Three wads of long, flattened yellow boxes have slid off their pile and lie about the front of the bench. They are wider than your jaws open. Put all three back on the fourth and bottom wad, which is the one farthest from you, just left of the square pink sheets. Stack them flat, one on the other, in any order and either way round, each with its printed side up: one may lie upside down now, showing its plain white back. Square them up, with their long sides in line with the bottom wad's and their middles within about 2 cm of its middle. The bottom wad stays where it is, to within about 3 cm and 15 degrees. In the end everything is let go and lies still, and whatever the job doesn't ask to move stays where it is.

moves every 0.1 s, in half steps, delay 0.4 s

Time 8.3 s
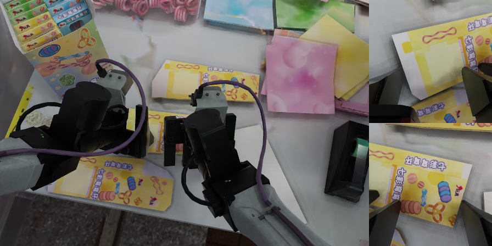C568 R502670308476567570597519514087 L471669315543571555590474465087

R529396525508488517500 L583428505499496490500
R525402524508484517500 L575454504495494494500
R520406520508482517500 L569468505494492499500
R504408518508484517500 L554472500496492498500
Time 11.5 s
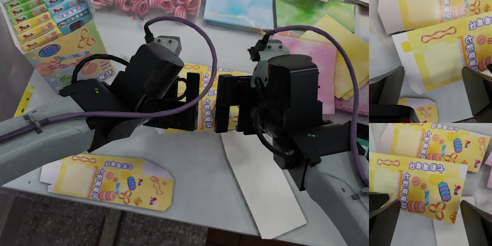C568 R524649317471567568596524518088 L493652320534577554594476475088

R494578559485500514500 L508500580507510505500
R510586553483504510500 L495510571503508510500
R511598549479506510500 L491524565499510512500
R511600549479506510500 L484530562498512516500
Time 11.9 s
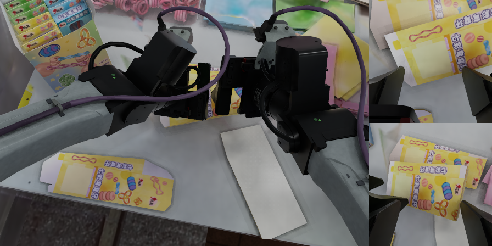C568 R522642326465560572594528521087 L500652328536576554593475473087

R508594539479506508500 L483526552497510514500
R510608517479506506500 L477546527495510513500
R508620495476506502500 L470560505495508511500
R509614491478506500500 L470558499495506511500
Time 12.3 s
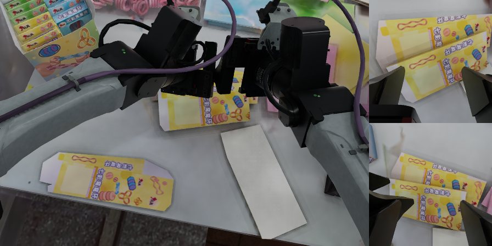C568 R524644336463557573592533521087 L502652339535575556593478471087

R515614492480506498500 L468556501495504509500
R523608494482508498500 L468550501497504508500
R533600493482508498500 L462544504497504508500
R539596492481510496500 L452540505497504508500
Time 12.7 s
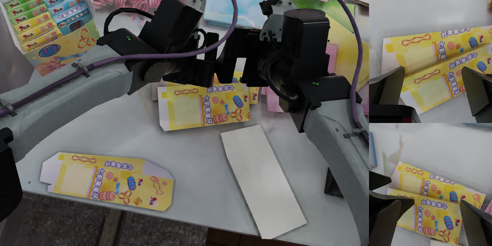C568 R525647341460556573591536522087 L502655344535575555593479469087

R540592494483510496500 L452534505497502510500
R542592494483512494500 L446530504497502510500
R546592495483512494500 L442522506497500510500
R550590495483512492500 L439520508499500510500
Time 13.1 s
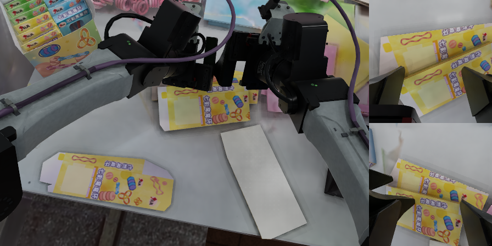C568 R525649341458556571590538523087 L502657343537576554592479468087

R554588494483514492500 L435514511499498512500
R556590496483514490500 L431508511501498512500
R560590496483516488500 L433502511503498510500
R560590496483516488500 L437502511503498510500
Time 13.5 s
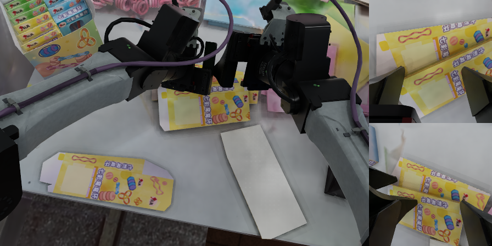C568 R524649340455555570588540525087 L502660342538576552591478466087

R556590496483516488500 L443492512503498510500
R554590496483516488500 L449482513505498508500
R552590497483516488500 L451482513505496508500
R552592497482516486500 L451482515505496508500
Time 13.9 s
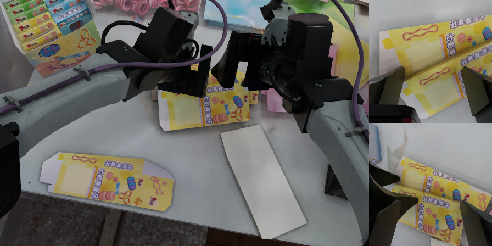C568 R524648340454555570587541525087 L499663342537578550592478466087

R550588497485516488500 L455486513505496508500
R538574496487514487500 L468494505503498508500
R524544500493510491500 L482506498501498506500
R513506507499506494500 L493510495
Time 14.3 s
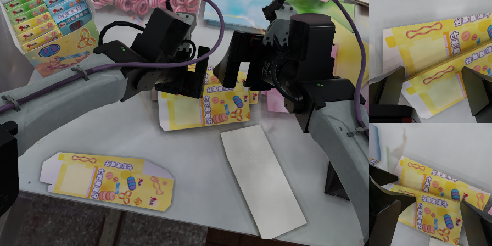C568 R526650340454556569588542524087 L497662343537578551592479466087

R505490506504504496500 L496510496
R500488504
R498488504
R496486502
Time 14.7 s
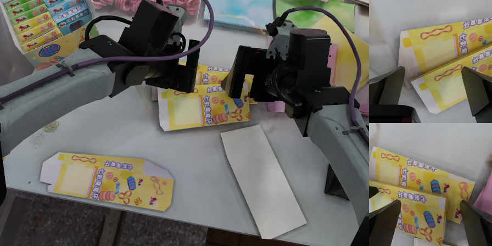C568 R531661338460562567590539517087 L493660344536577552592480466087

R496486502
R496486502
R496488502
R498488502
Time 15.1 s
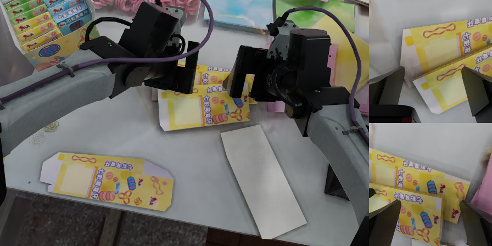C568 R532661339462563568591538516087 L493661344535578553592482467087

R498488502
R500488502
R500488502
R500488502
R498490502
R498490502
R500490502
R500490502
R498488480510492495500 L497498474507496491500
R494488460517484488500 L495496448516492482500
R492488443522476484500 L493486432526486475500
R489484449524474483500 L513458448537486466500
R484486465523476488500 L528446479537488466500
R481502474519478490500 L526458497535488468500
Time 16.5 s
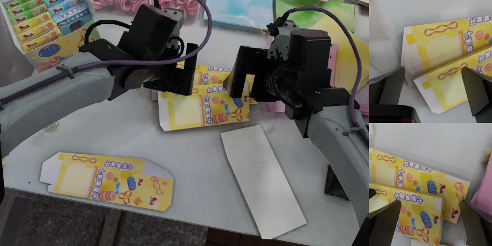C568 R532661336462562569592536518087 L489665339533579552593482469087

R477516476515480492500 L523472506529488473500
R477526472510482495500 L516484498524488475500
R477522476508484497500 L516482500522492480500
R480516484506486499500 L517478506518494482500
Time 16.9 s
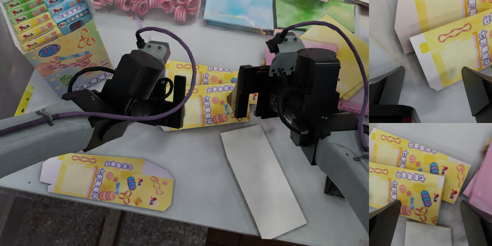C568 R533658330462558572592525529087 L488664328538569562593476470087

R481510490506488501500 L518474514516496484500
R481512492504490502500 L518478516515496486500
R483520490500490504500 L515490510513498489500
R483528488498492504500 L511500507509498491500
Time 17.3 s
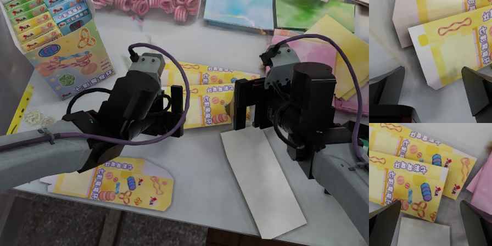C568 R533662327461557572592521534087 L488667326538565566592474472087

R482530486496492502500 L511504505507500493500
R484532484494492503500 L511504505505500493500
R484530484494492503500 L508504503506500495500
R484530484494492503500 L506506501
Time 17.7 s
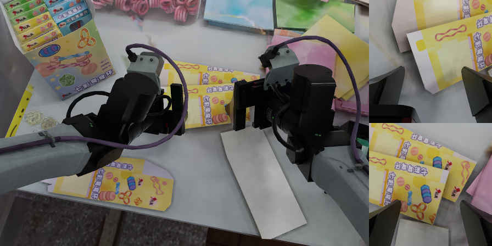C568 R532662328460555573591519536087 L489665327539560569592472473087

R484532482492492503500 L506508501
R484532482492494503500 L506508501
R486530483492494503500 L506506501
R489524489494496503500 L504508500
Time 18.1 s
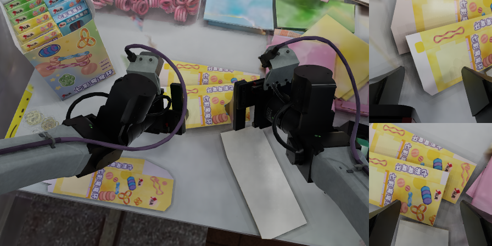C568 R532662328460554574591519536087 L489665327540559570591471472087

R493518495 L502510500
R498516498 L500512498
R500518498 L498508498
R500516498
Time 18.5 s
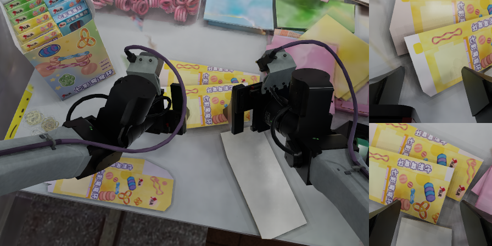C568 R531664327457554572590520538087 L490664328541557571591470471087

R500512498
R500504498
hold
hold
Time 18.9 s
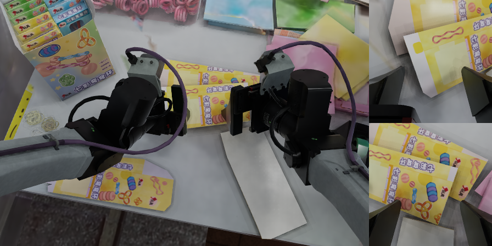C568 R530665326456555571590521539087 L490666328541557571591470472087

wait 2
R490498499 L510502497
R479498496 L517506494
R482498498 L517506494
R482498500 L522502498
R488496503 L523494506
R490496505502506498500 L525490509
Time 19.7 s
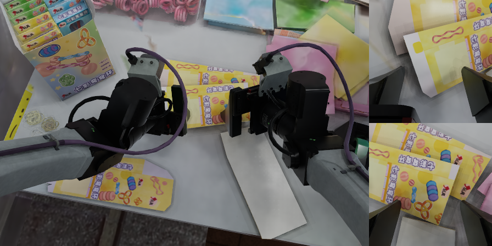C568 R529666326456555571589521539087 L491666327541557571591470472087

R492496505 L523490510
R490498503 L523490508
R486498503 L527490505
R480496502 L533490505
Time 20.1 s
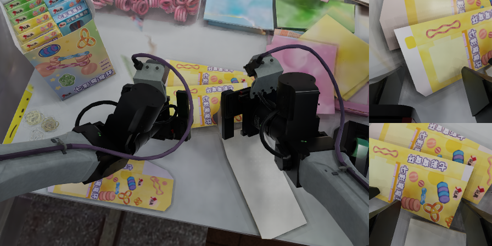C568 R526666325455555570589521541087 L493668326541558571591471472087

R476496500 L537488504
R476496500 L534488500497504494500
R476496499 L532490499497506494500
R474496497499498506500 L530490497497506494500
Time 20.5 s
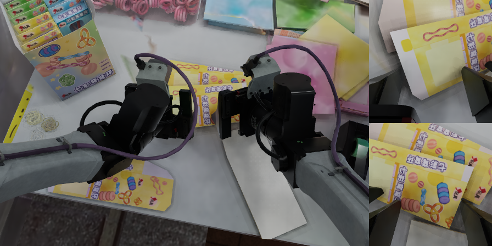C568 R525666325457556571590519539087 L493668327538557573592472474087

R474496497499496506500 L530490495497506494500
R474496497499496506500 L530490495497506494500
R474496497499496506500 L530490495498508496500
R474496497499496506500 L528490495498508496500
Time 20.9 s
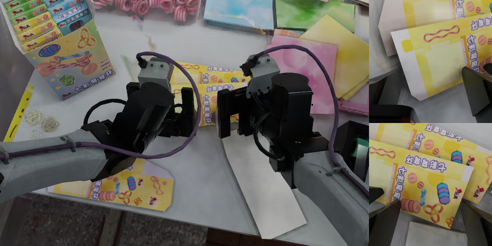C568 R526666326460556572591518537087 L494668328537557573593472475087

R474496497501494506500 L525490493499508494500
R474494497501492506500 L525490493499508494500
R474496497501492506500 L525490493499508494500
R474494497501492506500 L523490494499508494500
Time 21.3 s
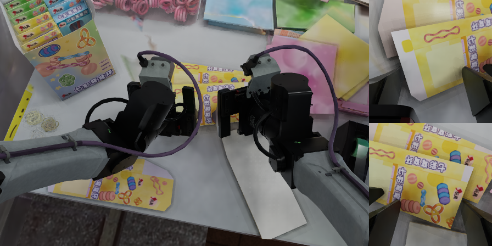C568 R526667326461556573592518535088 L494668328536558573593473476088

R473494495501492506500 L523490494499508494500
R473494495501492506500 L523490494499508494500
R471490495501492506500 L527484493499508494500
R467486495501492506500 L529480493499508494500
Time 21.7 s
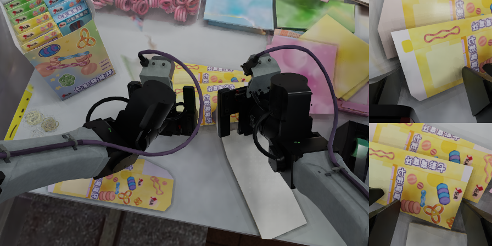C568 R526667326461556573592518535088 L494668328536558573593473476088

R467462495495494507500 L530456495495510494500
R469440493489494509500 L530434495491512495500
R470422497485496510500 L530414499487514495500
R470408499483496512500 L530398503485514492500
R471412509483496514500 L530400515483516488500
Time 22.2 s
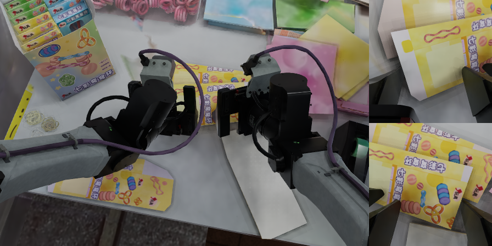C568 R526667326462557573592518534088 L494668328535559572593473476088

R472424517481496514500 L531408525482518486500
R474452521480496516500 L533428529482518486500
R478484516475496515500 L537454526485520488500
R480506504473496515500 L542476518485522488500
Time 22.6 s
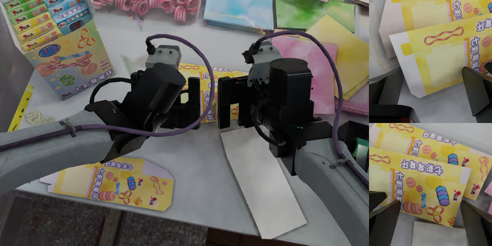C568 R526661328464562570593521529088 L495663329532567567595477478088

R481510492477494514500 L542482502488522485500
R481498490481492514500 L542474502490522485500
R482484498487492513500 L543464508494520483500
R483476508492492515500 L544460518498518482500
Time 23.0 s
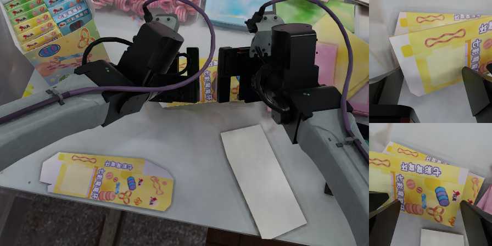C568 R525653336465565568594524525088 L494656337531574560595476480088

R481478506492492515500 L542462516498518482500
R480482504490492515500 L541468512496518482500
R480482502490492515500 L541470512496518482500
R480482498492492515500 L541468508498516482500
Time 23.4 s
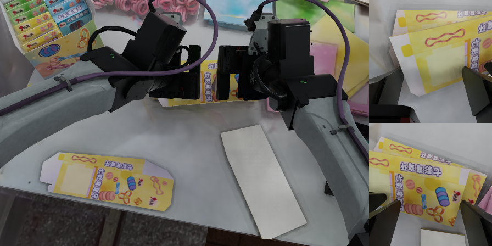C568 R526656336466569564594526521088 L495657338531577555595476480088

R479480492493492515500 L540468500498516482500
R479478488495490513500 L540468498500516482500
R477476490497490512500 L540466498502516482500
R477476492499490514500 L538466500504514481500
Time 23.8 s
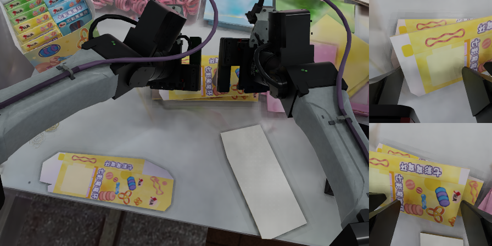C568 R526656339466571562594528520088 L495657341532579553595475479088

R477476494499490514500 L538466502504514481500
R477476494499490514500 L538466502504514481500
R477476494499490514500 L538466502504514481500
R477476494499490514500 L538466502504514481500
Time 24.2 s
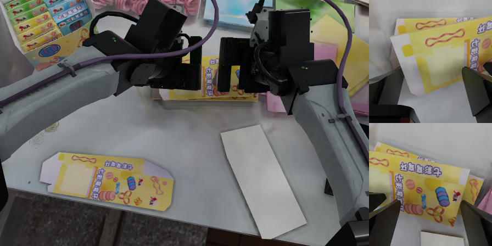C568 R526656338466572560594529518088 L495657341532580551595475479088

R480480500500492516500 L539474512505516485500
R481484506500496518500 L540480522505520487500
R481494510502498522500 L539492524503522490500
R481500512502498524500 L534502519503522492500
R483502512504496522500 L527508507503522492500
R487510509506496519500 L522510498503520490500
R491508509506494517500 L520510496503518488500
